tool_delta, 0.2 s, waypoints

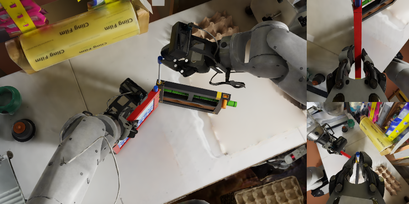R 27 741 344, -86 49 14, 15 -1 99, 11. L -62 912 238, 32 86 40, 78 1 -63, 19. Camera 1063, 0 95 30, 100 0 0

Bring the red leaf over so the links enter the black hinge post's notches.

R492500505500499500489 L500500499500500500485
